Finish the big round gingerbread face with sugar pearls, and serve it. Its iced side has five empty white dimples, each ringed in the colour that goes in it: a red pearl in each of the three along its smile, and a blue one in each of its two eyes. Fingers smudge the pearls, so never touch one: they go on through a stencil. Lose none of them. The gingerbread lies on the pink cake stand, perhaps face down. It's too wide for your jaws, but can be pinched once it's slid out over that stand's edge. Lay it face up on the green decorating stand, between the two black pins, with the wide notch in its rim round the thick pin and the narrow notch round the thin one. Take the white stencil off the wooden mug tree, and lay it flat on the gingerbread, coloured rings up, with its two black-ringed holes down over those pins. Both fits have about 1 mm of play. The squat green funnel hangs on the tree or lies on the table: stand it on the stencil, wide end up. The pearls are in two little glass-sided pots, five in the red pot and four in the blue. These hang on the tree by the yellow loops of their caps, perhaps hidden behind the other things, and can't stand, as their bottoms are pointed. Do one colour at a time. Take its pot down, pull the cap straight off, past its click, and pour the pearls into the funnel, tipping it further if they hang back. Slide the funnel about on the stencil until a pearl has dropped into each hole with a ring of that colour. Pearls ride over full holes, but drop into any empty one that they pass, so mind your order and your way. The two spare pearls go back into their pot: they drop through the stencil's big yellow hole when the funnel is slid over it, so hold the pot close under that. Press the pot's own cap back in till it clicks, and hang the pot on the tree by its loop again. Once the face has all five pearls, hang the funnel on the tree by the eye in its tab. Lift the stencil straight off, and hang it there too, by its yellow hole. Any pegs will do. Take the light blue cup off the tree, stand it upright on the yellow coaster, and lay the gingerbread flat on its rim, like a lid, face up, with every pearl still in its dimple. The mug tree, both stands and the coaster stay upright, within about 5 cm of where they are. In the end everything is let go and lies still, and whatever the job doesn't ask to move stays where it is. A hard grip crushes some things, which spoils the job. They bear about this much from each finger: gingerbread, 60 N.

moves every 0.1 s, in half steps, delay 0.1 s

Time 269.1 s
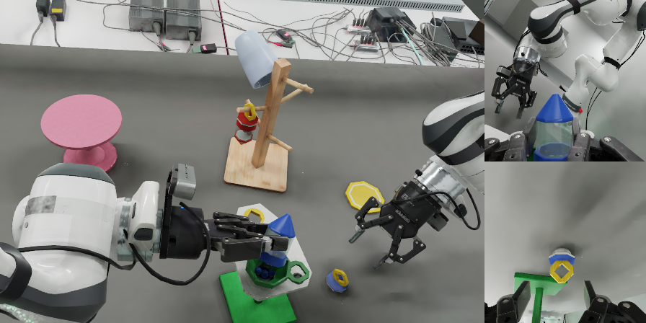C549 R587676346444570455562500421062e658530319 L534630327600506506509435425041e425525272

L504504503
L504504503
L504504503
L504502503
L504504503
L504504503
L503504504489500505490
L505506509479500507490
L508506513462500515490
L510504513449502522490
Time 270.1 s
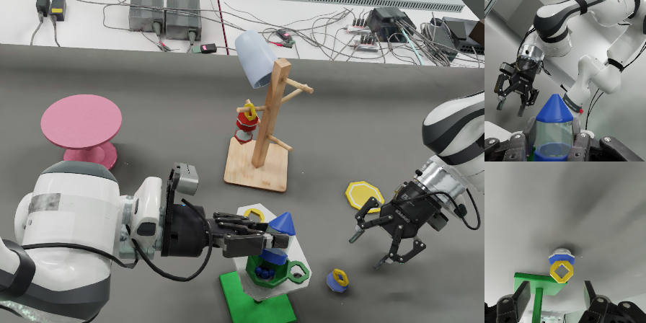C549 R587676346444570455562500421062e658530319 L535630328599509507511429430041e425525272

L512504514440506526490
L512500516436506530490
L510496515434504530490
L508496517433504532490
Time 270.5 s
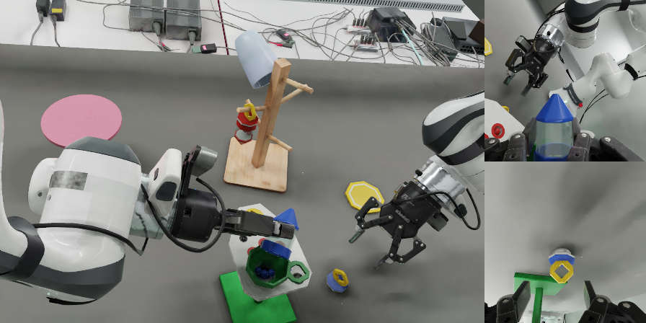C549 R587676346444570455562500421062e658530319 L537632331597523500521412457041e425525272

L504496515433502532490
L502498516431502531490
L500500514431502531490
L500504514431502531490
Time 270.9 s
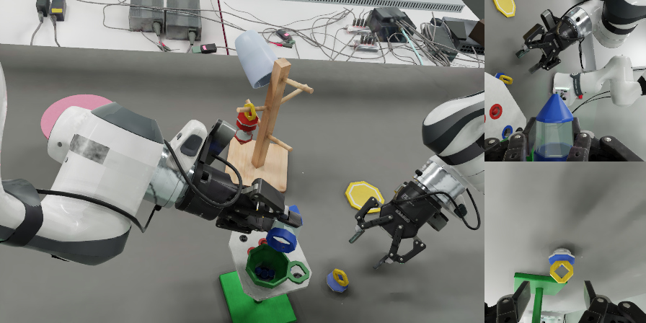C549 R587676346444570455562500421062e658530319 L538631333592536488535407491041e425525273

L500506516431502531490
L502504514430502529490
R496490497506492501500 L502500514428502527490
R491482495514484504500 L502498514428502529490
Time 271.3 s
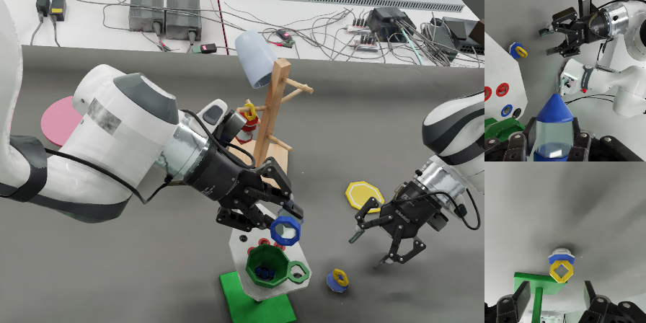C549 R587676346444570455562500422062e658530319 L539630334587544475549415521041e426525278

R481468487525468507500 L500496516428504529490
R476454483537454509500 L502494516428504529490
R472438480547444510500 L502494518428504529490
R469426478551440515500 L500496518428504529490
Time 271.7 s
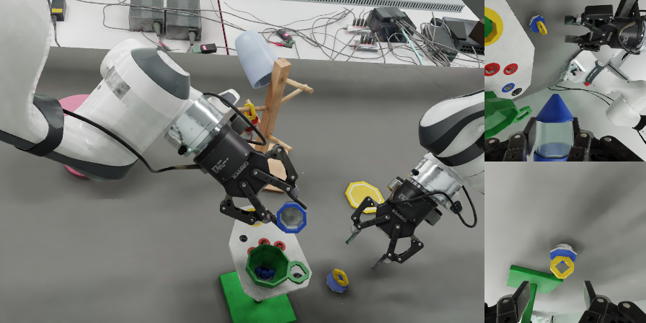C549 R585675345447572455570506429062e659530318 L540629336580543459559437550041e429527287

R466420479552438517500 L496498534428500527490
R466420481552436517500 L489500551428496527490
R464422483552436517500 L474510589443484517490
R457424486552436517500 L460518620460474511490
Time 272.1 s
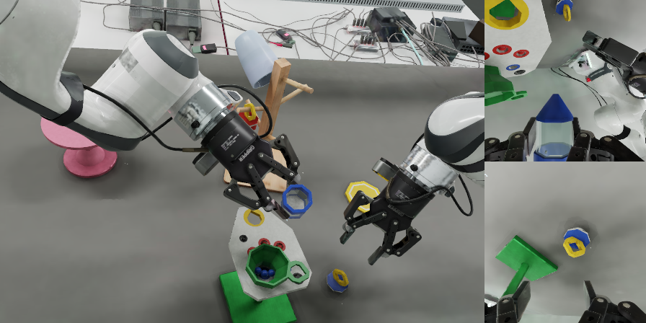C549 R579664341457580458588526460062e668527313 L540628342577534446563472572041e432533300

R449422489552434517508 L447540630473464505490
R444422493552434517508 L443554628478456501490
R436422496552434519514 L444580608482448498490
R432422499552434519507 L444604589486444500490
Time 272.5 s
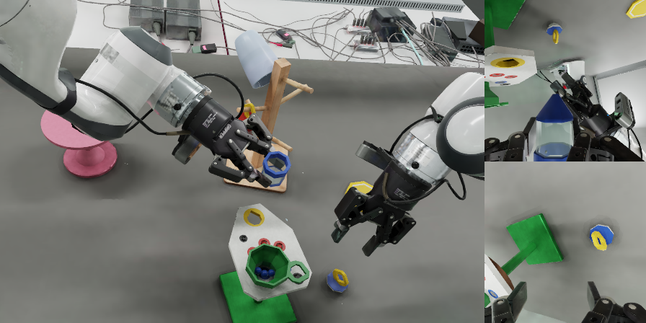C549 R572656338463585463593537493068e674527310 L534633360584530455551485585041e432537309

R428424497552434517512 L443622569488442498490
R426428494552434517507 L438630556492444499490
R427436490554436517509 L450634516490456501490
R427442486554436515500 L462634481490468501490
